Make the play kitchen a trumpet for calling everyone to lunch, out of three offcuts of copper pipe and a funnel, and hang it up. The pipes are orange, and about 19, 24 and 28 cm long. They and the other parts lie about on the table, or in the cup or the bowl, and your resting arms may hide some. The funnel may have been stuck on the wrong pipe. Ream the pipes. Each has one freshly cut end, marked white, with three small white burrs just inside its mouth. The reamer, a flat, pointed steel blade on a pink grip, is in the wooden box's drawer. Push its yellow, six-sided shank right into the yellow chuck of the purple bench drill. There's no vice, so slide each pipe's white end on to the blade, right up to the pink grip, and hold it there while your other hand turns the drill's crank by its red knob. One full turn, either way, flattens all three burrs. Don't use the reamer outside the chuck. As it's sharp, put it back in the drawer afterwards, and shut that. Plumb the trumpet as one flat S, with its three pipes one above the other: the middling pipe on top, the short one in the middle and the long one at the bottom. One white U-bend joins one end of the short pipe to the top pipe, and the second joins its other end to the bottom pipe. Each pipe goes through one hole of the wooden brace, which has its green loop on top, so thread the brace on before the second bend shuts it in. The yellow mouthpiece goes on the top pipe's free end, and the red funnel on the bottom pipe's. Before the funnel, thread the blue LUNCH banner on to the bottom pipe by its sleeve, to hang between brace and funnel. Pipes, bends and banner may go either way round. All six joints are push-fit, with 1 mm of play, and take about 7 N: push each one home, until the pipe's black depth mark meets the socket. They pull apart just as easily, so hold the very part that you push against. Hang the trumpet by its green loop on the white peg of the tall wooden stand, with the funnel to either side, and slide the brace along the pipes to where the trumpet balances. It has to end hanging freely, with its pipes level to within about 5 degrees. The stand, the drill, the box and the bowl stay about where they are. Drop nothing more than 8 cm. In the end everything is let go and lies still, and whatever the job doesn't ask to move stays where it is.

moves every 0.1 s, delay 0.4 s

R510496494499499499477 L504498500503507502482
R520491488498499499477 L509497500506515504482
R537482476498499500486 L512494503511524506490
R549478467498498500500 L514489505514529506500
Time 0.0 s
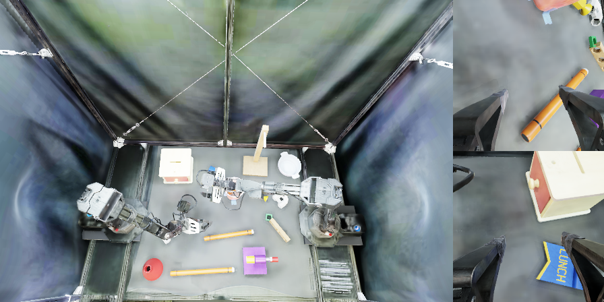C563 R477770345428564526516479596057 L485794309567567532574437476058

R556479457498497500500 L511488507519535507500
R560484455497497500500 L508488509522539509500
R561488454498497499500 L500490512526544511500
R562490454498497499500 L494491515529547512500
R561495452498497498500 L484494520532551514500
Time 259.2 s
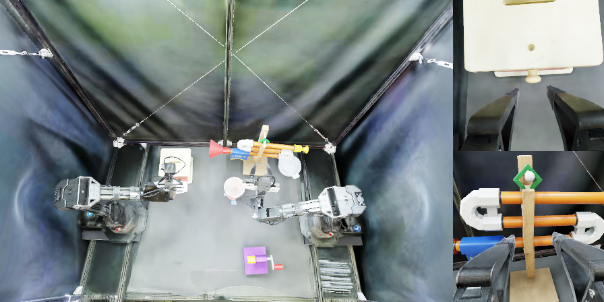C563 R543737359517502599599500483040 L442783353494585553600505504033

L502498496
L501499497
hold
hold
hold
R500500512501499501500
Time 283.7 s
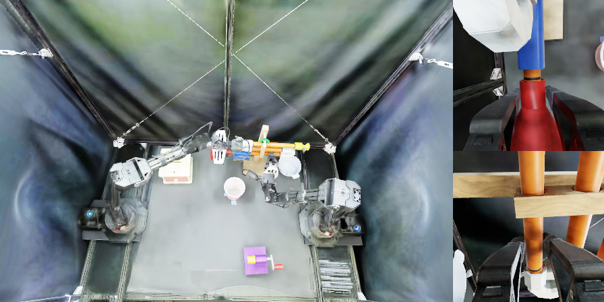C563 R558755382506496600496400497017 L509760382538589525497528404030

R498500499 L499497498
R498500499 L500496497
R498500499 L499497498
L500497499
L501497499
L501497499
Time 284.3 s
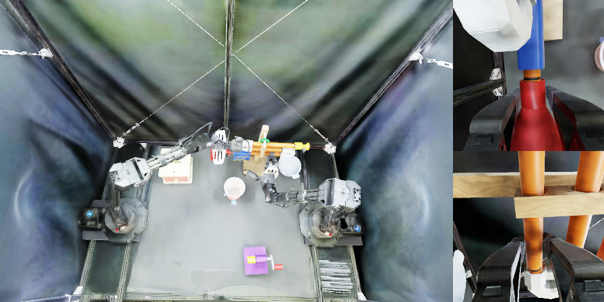C563 R558755382506496600496400497017 L508760382539589525497528404030

L500497500
L501497499
L501498500
L501498499
hold
L501498500
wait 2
R500500500500500499519 L501499500500500500519
R500500499500500499519 L501499500500500500519
R500500500500500500516 L501500500500500500516
R503500502 L498503503
R504500503 L497504505
R503500502 L497503505
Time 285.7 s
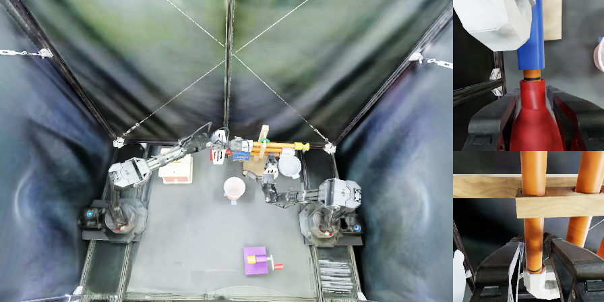C563 R556755381504497600494400497033 L509759380540588525496528404046

R503500502 L497503505
R503500502 L497504504
R502500501 L498502503
R501500489 L494493500
R500499477 L490485496
R497500466 L487474494
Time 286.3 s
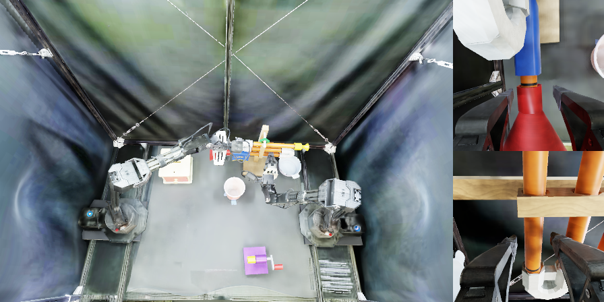C563 R557755381504497600494400497036 L509758380540588525496528404047

R497499461 L485467492
R498499460 L484466493
R499498461 L485466492
R500498467 L487473493
R500499474 L490477495
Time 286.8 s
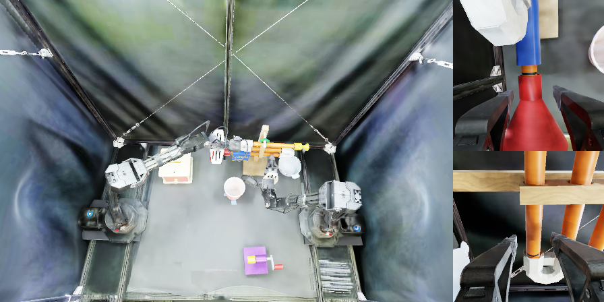C563 R557755372506497600494400497036 L505753379539589524496528404047

R500498485 L494488497
R500498493 L498492498
R499499497 L499497499
R499499498
R498499498 L500497500
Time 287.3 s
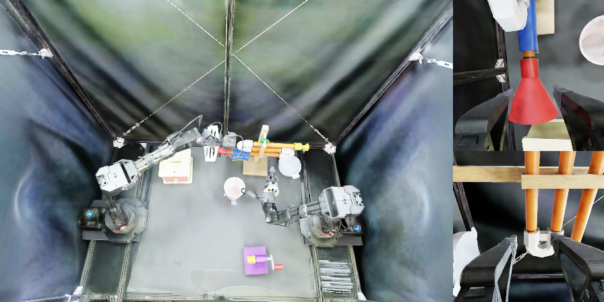C563 R556755360506497600494400498036 L500743377539589524496528404047

R498498498
R499499498
R498499499 L500498499
hold
hold
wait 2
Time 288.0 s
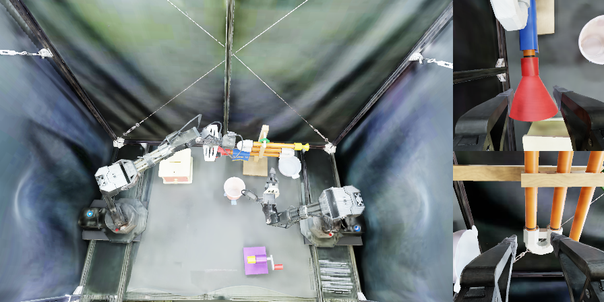C563 R556755359505497600494400498036 L500742377539589525496528404047

hold
hold
hold
hold
hold
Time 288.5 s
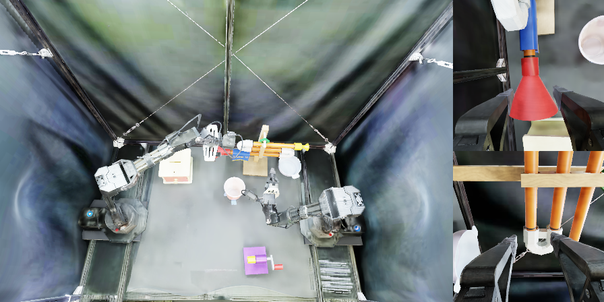C563 R556755359505497600494400497036 L500742377539589525496528404047

hold
hold
hold
hold
hold
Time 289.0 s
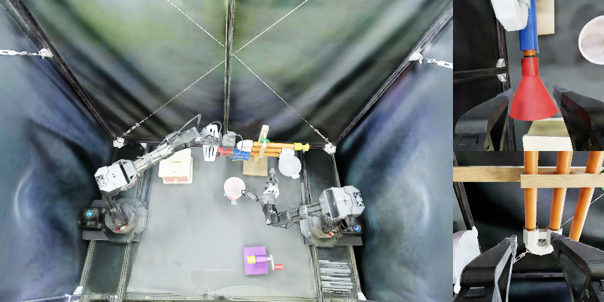C563 R556755359505497600494400497036 L500742377539589525496528404047

done
